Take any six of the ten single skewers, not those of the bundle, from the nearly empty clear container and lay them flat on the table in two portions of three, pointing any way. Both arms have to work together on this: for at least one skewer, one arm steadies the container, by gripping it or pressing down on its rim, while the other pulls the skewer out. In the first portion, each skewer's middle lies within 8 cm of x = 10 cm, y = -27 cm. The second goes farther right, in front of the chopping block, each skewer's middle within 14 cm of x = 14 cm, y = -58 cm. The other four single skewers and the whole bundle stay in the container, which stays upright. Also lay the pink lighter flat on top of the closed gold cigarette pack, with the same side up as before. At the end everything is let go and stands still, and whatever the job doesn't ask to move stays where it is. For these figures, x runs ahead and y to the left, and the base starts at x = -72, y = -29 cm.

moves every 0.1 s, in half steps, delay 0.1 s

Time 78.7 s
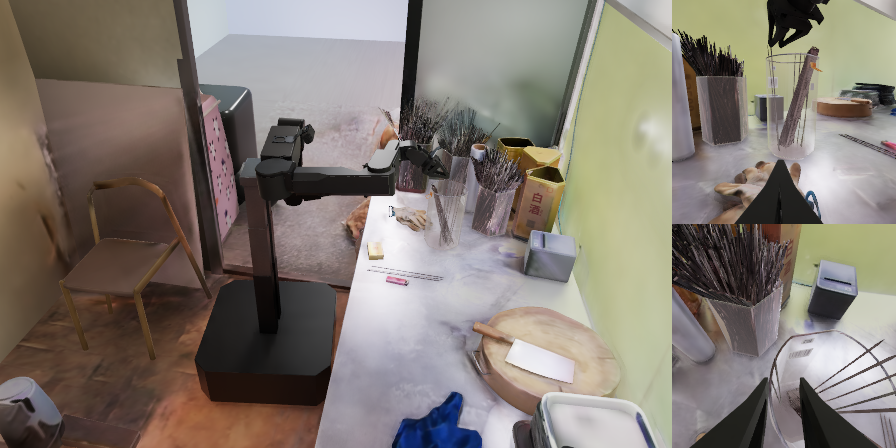C535 R606737673583554487491491401024e534701619 L555773710575478437436500424000e450802769

R511508517
R509512516
R509514516
R505508518
R505508518
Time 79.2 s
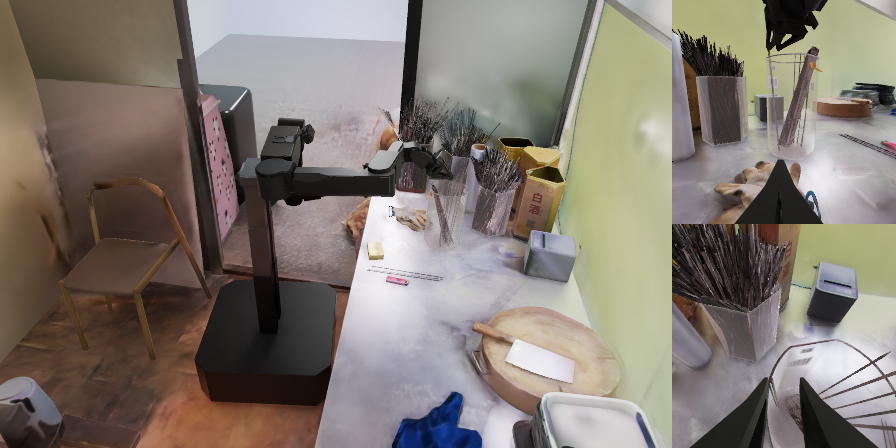C535 R610738672583554487490490401024e534702619 L555773710575478437436500424000e450802769

R507508520
R505508518
R501506516
R497502520
R495500520
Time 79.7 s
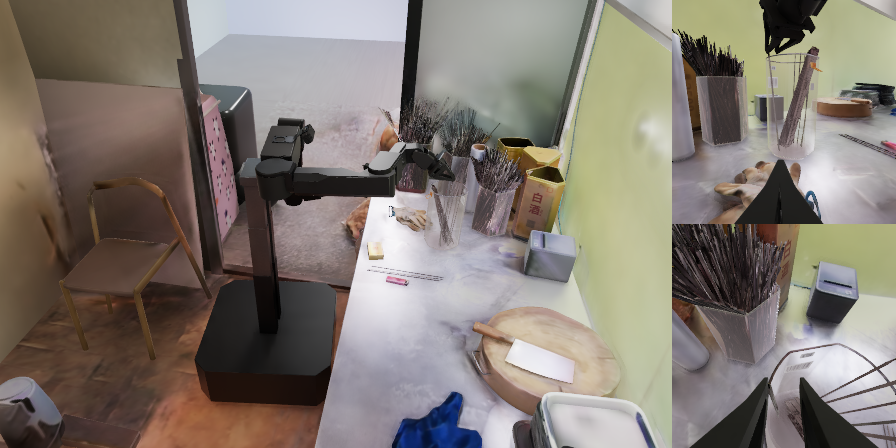C535 R611739672583554486490490401024e535702620 L555773710575478437436500424000e450802769

R495502520
R495502520
R497502516
R498500508
hold
hold
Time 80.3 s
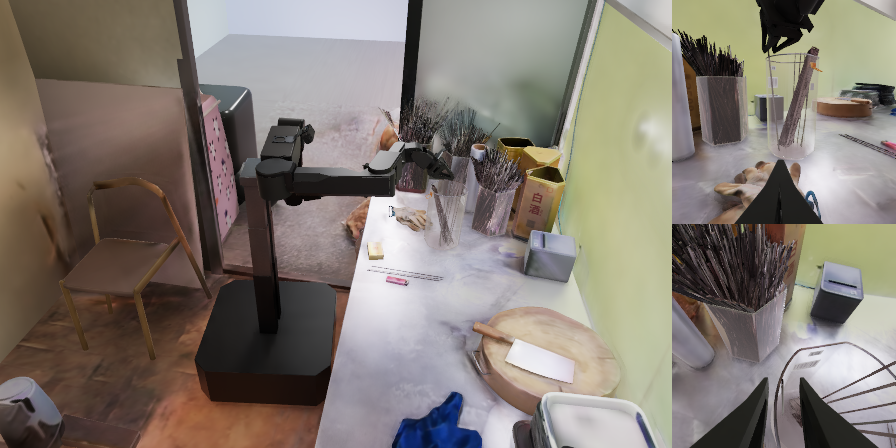C535 R611739674583554488492491401024e535703621 L555773710575478437436500424000e450802769

hold
R502500498
R504500496
R504500496500502498476
R502500494500502498476
R500504498500500500488
R500504500
R500504498
